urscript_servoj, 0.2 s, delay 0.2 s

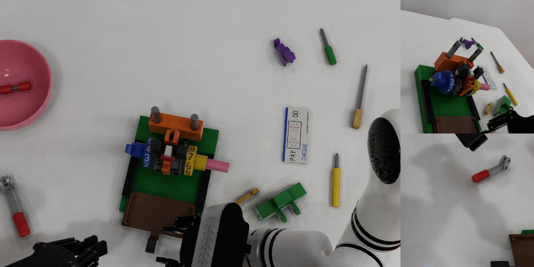R joints 84 106 -39 94 -47 -47 -28, 242 42 61, 20 67 -72, 96 -29 0, 40. L joints -56 -67 49 -104 95 67 -22, 233 134 172, 36 -77 -53, -48 -64 60, 15. Camera 102 9 1035, 30 -3 -95, -9 -100 0
servoj([1.4731, 1.8454, -0.6783, 1.6404, -0.8222, -0.8232, -0.4890]) # right
rq_move(91) # right
servoj([-0.9799, -1.1780, 0.8499, -1.8167, 1.6656, 1.1705, -0.3820]) # left
rq_move(192) # left

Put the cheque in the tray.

servoj([1.6204, 1.6688, -0.7169, 1.7212, -0.8943, -0.6908, -0.4166]) # right
rq_move(36) # right
rq_move(196) # left
